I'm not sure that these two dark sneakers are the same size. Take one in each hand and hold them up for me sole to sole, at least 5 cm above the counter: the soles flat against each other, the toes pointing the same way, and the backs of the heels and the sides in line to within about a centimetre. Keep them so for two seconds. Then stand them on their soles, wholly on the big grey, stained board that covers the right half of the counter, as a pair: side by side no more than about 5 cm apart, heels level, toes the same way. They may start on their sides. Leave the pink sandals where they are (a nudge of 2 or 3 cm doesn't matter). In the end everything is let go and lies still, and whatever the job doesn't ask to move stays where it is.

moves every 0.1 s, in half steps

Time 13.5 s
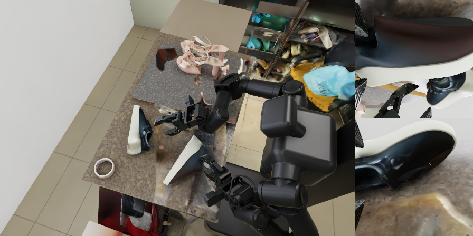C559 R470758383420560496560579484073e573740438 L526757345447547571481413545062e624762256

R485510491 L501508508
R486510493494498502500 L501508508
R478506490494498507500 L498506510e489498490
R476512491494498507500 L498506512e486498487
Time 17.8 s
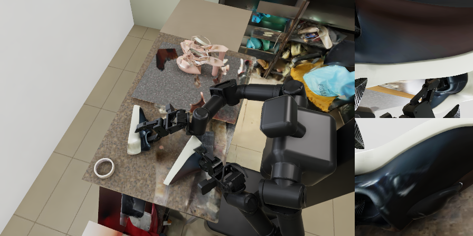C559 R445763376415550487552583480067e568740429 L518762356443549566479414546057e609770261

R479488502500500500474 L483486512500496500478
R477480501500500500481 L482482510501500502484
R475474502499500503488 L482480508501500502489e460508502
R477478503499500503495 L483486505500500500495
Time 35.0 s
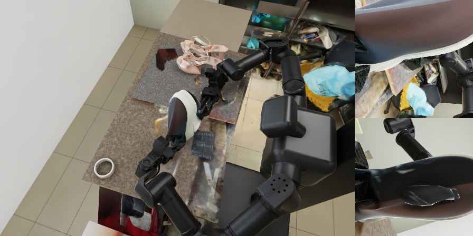C559 R523734389455504411417534544014e631712477 L504731366557534575577510437023e528729261

hold
hold
hold
hold
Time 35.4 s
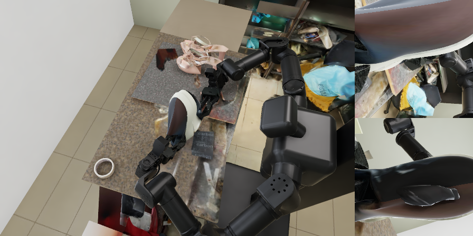C559 R523734389455504411417534544014e631712477 L504731366557534575577510437023e528729261

hold
hold
R508500508505494502490 L498500494498504505490
R514502518511490504490 L493500490498508510490
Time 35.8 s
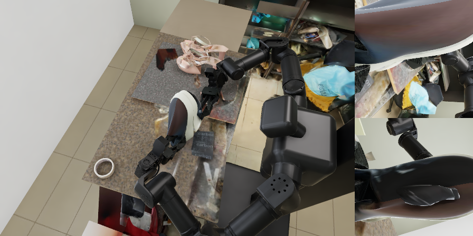C559 R524734390457505410415533542014e631711477 L504731365557536573575511435023e528728261

R511500521511490506490 L492500492499506509490
R510500524509492505490 L489502494499504507490
R512500528509494505490 L486502488498504510490
R512502532511494504490 L484500489499504509490
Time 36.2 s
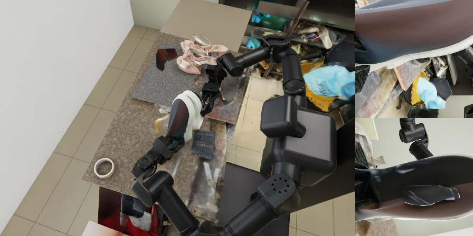C559 R527735394464510407411527538014e632710477 L502732363558541570571516432023e527727263

R512500532511494504490 L486498488499504509490
R510500533511494504490 L484500489499504509490e495480498
R508500529509494505490 L486500488499504507490e494476496
R508500529509494505490 L484502489497502508490
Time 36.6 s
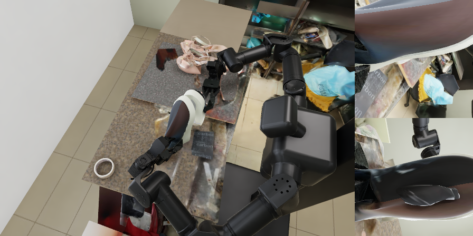C559 R530735399469516406408522534014e633708477 L501732361558545568567520429023e526724263

R511500530511494504490 L488500492498504510490
R508500534511494504490 L489500494499504509490
R508500534511492504490 L489500494499504509490
R508502534511492504490 L490502491499504509490
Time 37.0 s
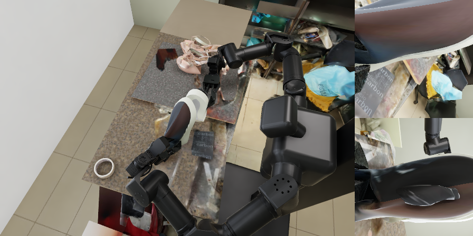C559 R532736405475522406406516529014e633707477 L499732360558550565563524426023e525723264

R505500522506496504490 L491500495499502507490e496480495
R505500522506496504490 L493500499499502507490e496476495
R507500527511492506490 L493500499498504512490
R503498533514490507490 L494500501498506512490
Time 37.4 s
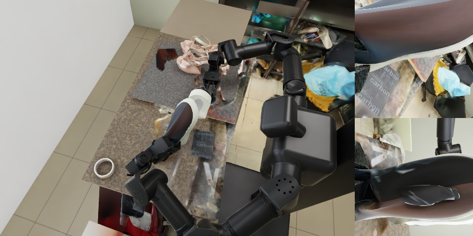C559 R534736409480528406404511524014e633707477 L499732360557554562558528423023e524720264

R505498533511490506490 L494502502498506512490
R503500523508494503490 L494500502499502507490
R504500524509494505490 L497500503499502507490e496480500
R507500527511490506490 L498502505498506512490e494476502
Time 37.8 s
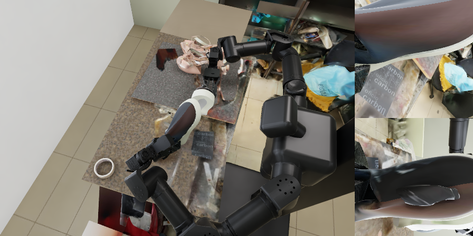C559 R536737414486535407402506518014e631707477 L499733360555558559552531421023e523718265

R505500531511490506490 L495502504498506512490
R504498529511490506490 L495502504498504512490
R501498523509494505490 L497500503499502509490
R501498523509494505490 L499500507499504509490
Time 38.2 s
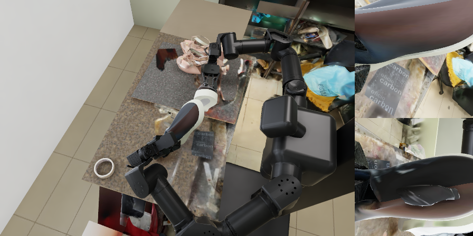C559 R537737419491541409401502511014e629706477 L499733361553563557546534418023e522716266

R504500529511492504490 L500502511498506512490e494478507
R503500532511492506490 L501502513498506512490e493474505
R503500532512490508490 L498500510498504512490
R502500521509494505490 L496500506499502507490
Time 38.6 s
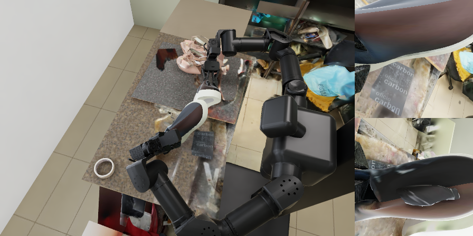C559 R539737425496549413400497503014e627706477 L500734363550568553539537416023e521712268

R501498522508494503490 L502500510499504509490
R503500527511490504490 L503502512498506512490
R500500530513490505490 L504500515498506512490e495478509
R502500530513490505490 L503500516498506512490e496474506
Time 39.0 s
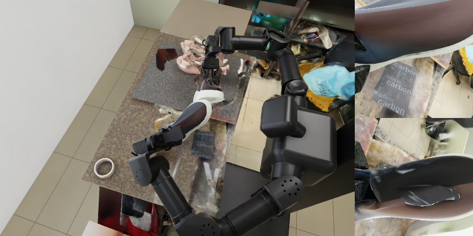C559 R540738430501556417400494495014e625706477 L501734366548572550532539414023e521711269

R500498520507496506490 L499500509499504509490
R501500522507496506490 L500500511499504509490
R504504529511492504490 L503502516498504512490
R501502532513490505490 L507500521499506513490
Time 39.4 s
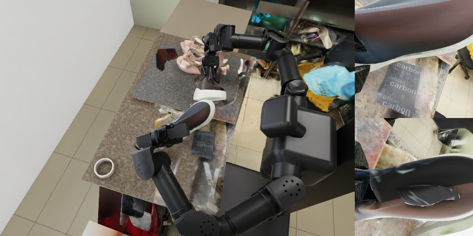C559 R541738435504562422401491488014e623706477 L502735369544576547525540412023e520708271

R500500530513490505490 L506502519499506513490
R500498520506494504490 L501500513499502507490e498480505
R500498520506494504490 L502500514499504507490e498478505
R503502527511492504490e491486499 L501502517498506512490
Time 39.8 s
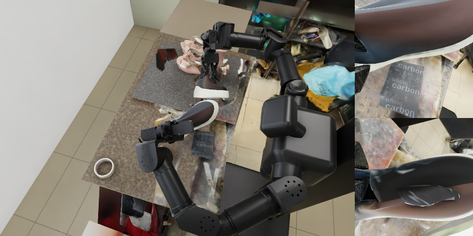C559 R542739439507568427403489480014e621706477 L504735372541580544518541410023e519705273

R500502530514490507490e489484500 L505502522499506513490
R501500532514490507490 L507502521499506513490
R500500530513490505490 L508502523499506513490
R502504530513490505490 L508502525499506513490
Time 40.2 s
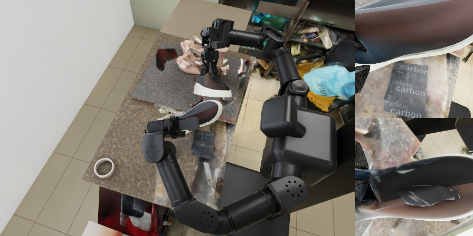C559 R542739445510576435406487470014e619703477 L506736376535584541508541409023e518703276

R499502529513490505490 L508502525499506513490
R502500530513492505490 L508502523500506511490
R500496530514490507490 L508502523500506511490e497478514
R501500532514490507490 L507502525499506513490e497476514
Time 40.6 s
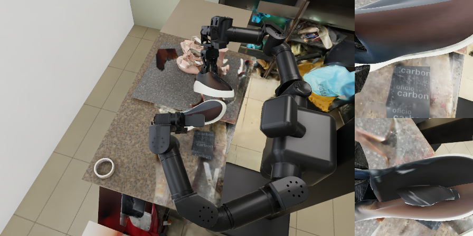C559 R543740451512582444410486460014e617697476 L508737381530587539500541409023e518701279

R501500532513490505490 L506502524498506516490
R499500529513492505490 L508502523499506513490
R498500527513492505490 L506502524498506512490
R500500526513490505490 L507502527499506513490
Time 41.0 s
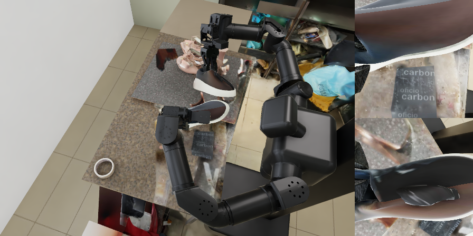C559 R543741456513588453414486451014e615692475 L511738386523590536490539409023e517699283

R502502530513490505490 L508502529499506513490
R499502529513490505490 L507502525498504512490
R500504526513492505490 L507504525501504513490
R499504522513492505490 L507504525501506513490
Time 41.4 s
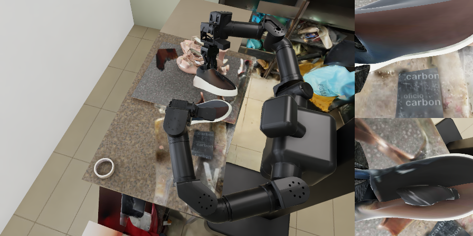C559 R543741461513592464419488442014e614689474 L513739391516592535481538409023e517697287

R501504522513490505490 L507504527498506512490
R499504522513490505490 L507502527499506513490
R500502515506496504490 L501500517499502509490
R499504513506496504490e498476494 L501500517501502506490
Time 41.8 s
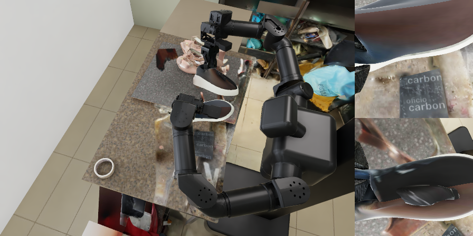C559 R543742464511595472424490436014e613688474 L516740395511594533474535410023e517695291

R499506518511492504490e497470493 L503504523500502511490
R501500522515490504490 L507504527499504513490
R497502519513490505490 L507504527499506513490
R500504511506494504490 L502502519501502508490
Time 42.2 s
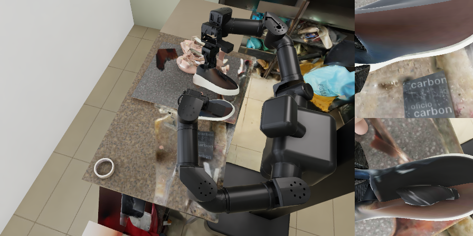C559 R543743468510598481430494429014e613684473 L518741399505595532467532411023e517694296

R499504509506496504490e501478493 L502502519501502506490
R499504513511492506490e501472493 L501502523500504511490
R500502520515490504490 L506504528499506513490
R497502514511490506490 L507504527499506513490
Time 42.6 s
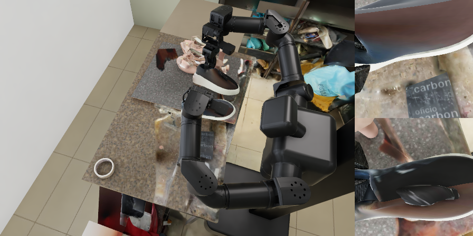C559 R543744471507599490435497424014e613680472 L520742404499595531460528413023e517693300

R499504509508494503490 L502502521499502509490
R498502505507494506490e504482494 L502500521501502508490
R498506510509492507490e506478493 L501502523500502511490
R499502513515490504490 L506504528498504512490
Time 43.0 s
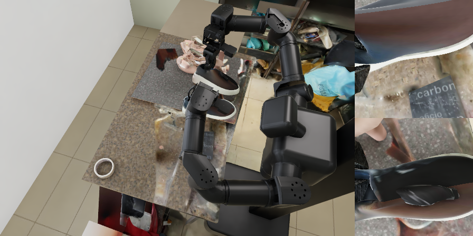C559 R543745472504600498441501419014e614678471 L522743408493595530455524414023e518692304

R498504510513490505490 L506504528499506513490
R497504503506494504490 L499502518501502508490e501506517
R499504503506496504490 L500502520501502508490e503506516
R498506505511492506490 L502504525500504511490
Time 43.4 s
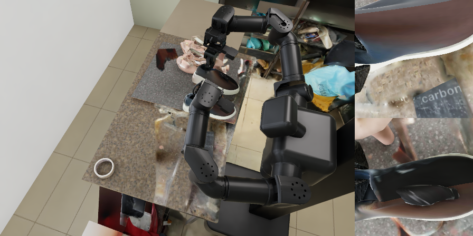C559 R542746473501600506446506416014e615677471 L523744412488595530449520416023e518692309

R497506503509490507490 L506504528500504511490
R496504502509492505490 L500504524500504511490
R499506503509494505490 L498502520501502508490
R498506501504498505490 L499502518501500506490
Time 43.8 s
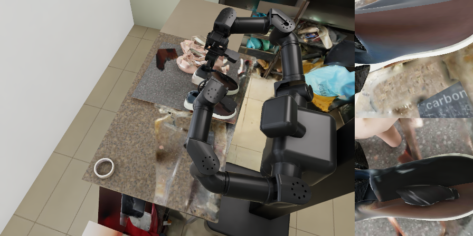C559 R542747474497599513452510413014e617678472 L525745416483594530444516419023e520691314

R498506501501500502490 L497502519
R498506501e501496497 L497502519502498504490
R498508501501500502490 L494502516
R500506504 L496502515
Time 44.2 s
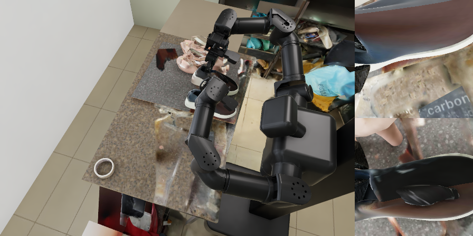C559 R541748473496599514453511412014e617678472 L527746419481594530443515419023e521691317

R499506503503500501490 L495502513501498502490
R499506503 L495502513
R500506500 L494502511
R499506503 L494500511503498501490
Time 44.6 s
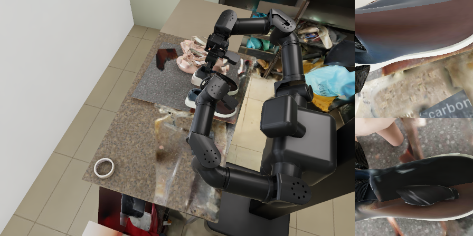C559 R541748473495599515454512412014e618678472 L527747421481593530443514419023e521691319

R499506503 L495500509
R499506503500500500490 L495500509501498502490
R499506503 L493502509
R501506502 L493500509
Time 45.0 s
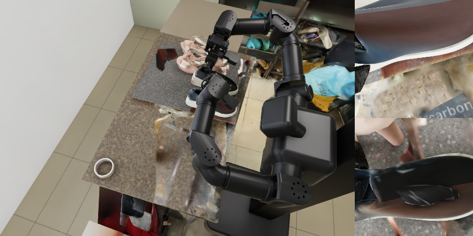C559 R541749473495599516454512412014e618678472 L528748422480593530442514420023e522691320

R501506502501502502490 L492500508
R499506503 L492500508503498503490
L492500508
R499502503500500500490 L495500509
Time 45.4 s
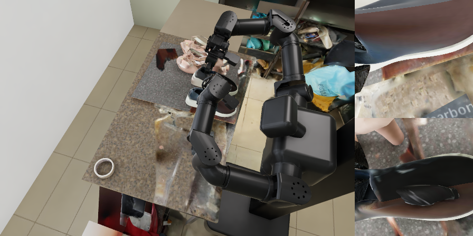C559 R541749473495599516454512412014e618678472 L528748423479593531442513420023e522691321

R499504503 L493500509
R500504500503500501490 L493502509
R500504500 L493502509501498502490
L494500507e504492505
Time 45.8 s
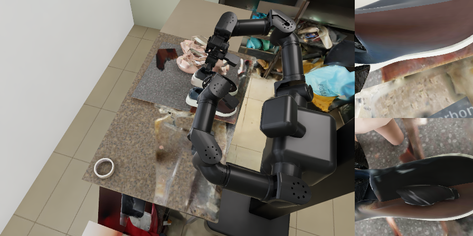C559 R541750474494598517454513412014e618679472 L529749424479593530441513420023e522691322

L493498505
L489496505
L491496504
L491496504
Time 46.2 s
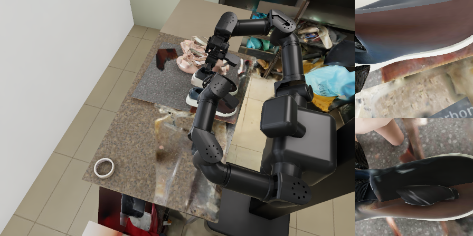C559 R541750474494598517454513412014e618679472 L528749424479593530441513420023e523690322

L493496503
L493498503
L496498502
hold
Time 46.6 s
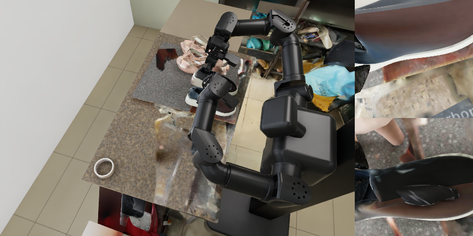C559 R541750474494598517454513412014e618679472 L528748424478593531442513420023e523690322

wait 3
R498506501 L498506501
R498510501499498498490 L498510501
R502510499 L499510498
R500510500 L499512498
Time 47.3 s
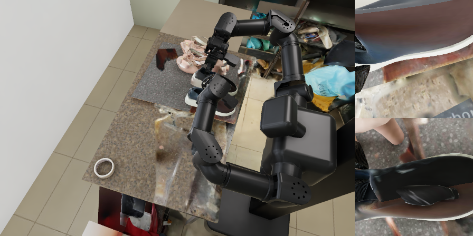C559 R541751474494598517455512412014e618679472 L527749425478593531442513420023e522691322

R499512498 L500514500500498500490
R500514500 L500514500
R502512499 L502514499
R502510499 L499512498
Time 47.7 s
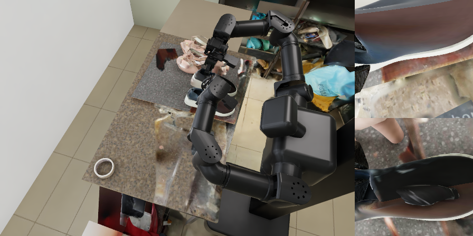C559 R540753474494598517455513412014e617680473 L527751425478592531443514419023e522692322

R499508498 L499512498
R500508500 L499510498
R500510500 L502510499
R502510499 L502510499
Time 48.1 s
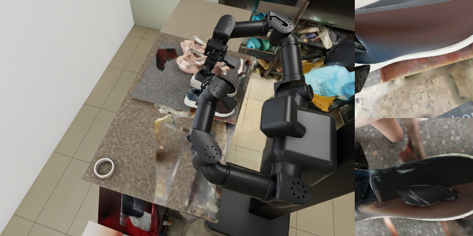C559 R540754474494598517455513412014e617680473 L526752425478592531443514419023e522692322

R502508499 L502510499499498498490
R502508499 L502510499
R500508500 L502510499
R502508499 L502508499
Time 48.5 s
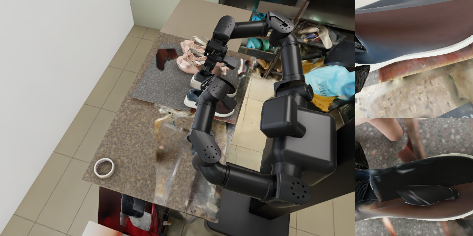C559 R540755474494598517455513412014e617680473 L526753425478593531444514418023e522693322

R502508499 L502508499
R502508499 L502510499
R502508499 L502510499
R502508499 L504510498
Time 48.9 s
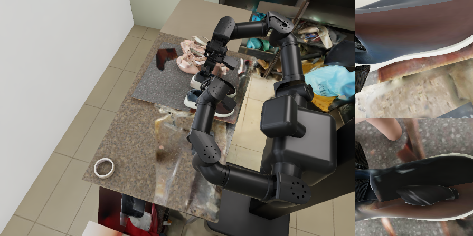C559 R540756474494598517455513412014e617681473 L526754425478593531444514418023e522693322

R502508499 L504508498
R502506499 L504508498
R502504499 L502506499
R502504499 L501504497
R502504499
R502504499
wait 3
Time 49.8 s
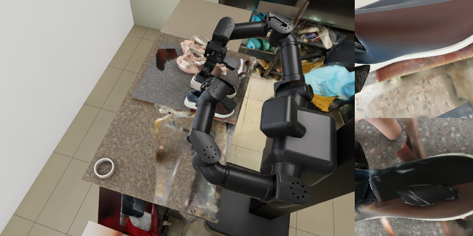C559 R540757474495598517455513412014e617681473 L527755425478593531444514418023e522693322

hold
R501500502499500498514 L502500506500500500514
R502500504499500498505 L503500512500500500505
R501500506500500500513 L504500515500500500513
R502500504500500500509 L503502512498500501508
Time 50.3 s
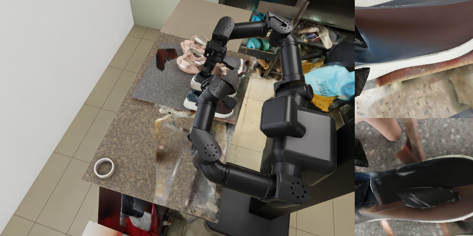C559 R540757474495598517455513412023e617681473 L527755427478593531444514418032e523693324

R501500502500500500508 L503502507498500501507
R500498500 L503500501
R501484497 L507488495
R503470497 L509474492
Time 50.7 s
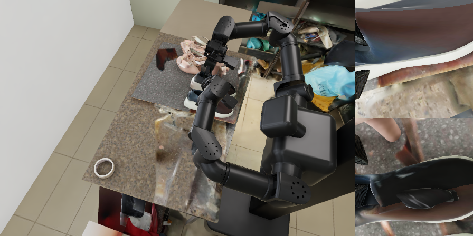C559 R541755474496599516455512412028e617680473 L528753427478593530444514418037e523692324

R500450496 L510454489
R498438496 L509442485
R497432497 L509436485
R499432498 L509438485
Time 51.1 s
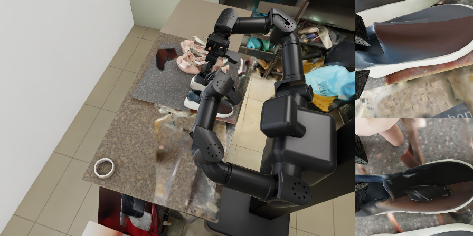C559 R541744472496599516455512411029e617676471 L530742424479593530444514418037e523687322

R500424500 L505428481
R498414501 L501420478
R495444504 L497448488
R495480504 L497482497
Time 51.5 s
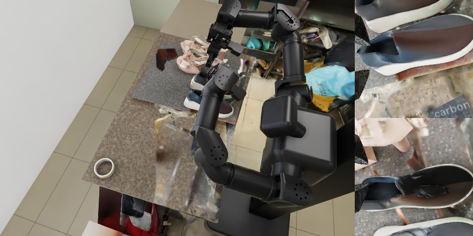C559 R541732472495599516455512411029e617671469 L531730422478593531444514418037e524682320

R500498504 L498502496
L498502496
L498502496
hold
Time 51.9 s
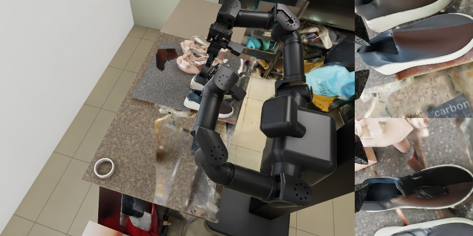C559 R541732472495599516455512412029e617671469 L530730421478593531444514418037e524682320

hold
hold
hold
hold
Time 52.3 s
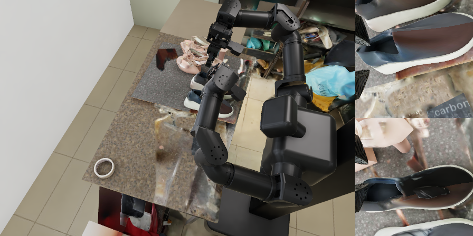C559 R541732472495599517455513412029e617671469 L530730421478593531444514418037e524682320

hold
hold
hold
hold
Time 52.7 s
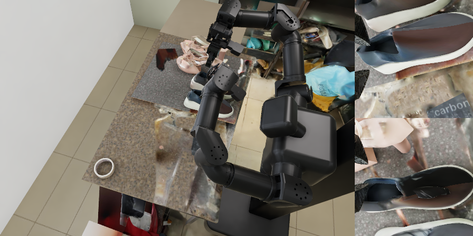C559 R541731472495598517455513412029e617671469 L530730421478593530444514418037e524682320

hold
hold
hold
hold
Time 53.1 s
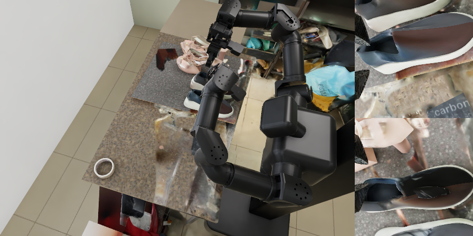C559 R541731472495598517455513412029e617671469 L530730421478593530444514418037e524682320

done
